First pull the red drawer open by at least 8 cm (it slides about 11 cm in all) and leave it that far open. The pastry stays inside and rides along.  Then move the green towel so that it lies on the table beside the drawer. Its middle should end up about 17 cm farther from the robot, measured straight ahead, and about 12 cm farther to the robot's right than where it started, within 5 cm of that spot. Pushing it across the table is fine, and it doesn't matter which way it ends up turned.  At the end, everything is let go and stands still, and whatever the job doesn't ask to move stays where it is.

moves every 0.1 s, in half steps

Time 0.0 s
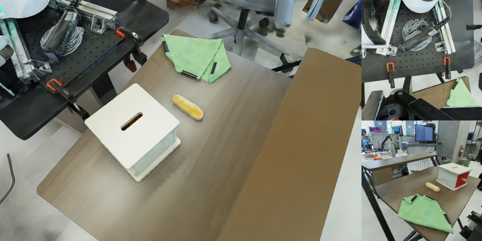C564 R412540361502594535563472572088e344466435

R519514483
R535528467
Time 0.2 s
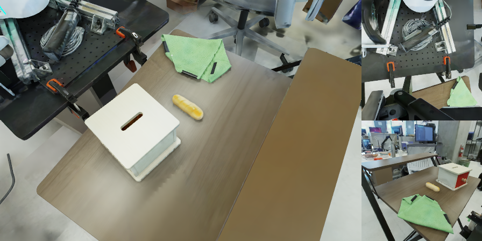C564 R413540360502594535563472572088e345465434

R551544451500500500492
R562554444502500500492
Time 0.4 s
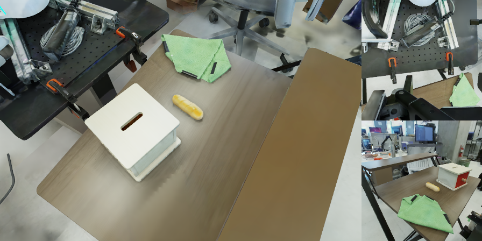C564 R416544357502594533564473572083e348464432

R568556440504498500494
R553540453
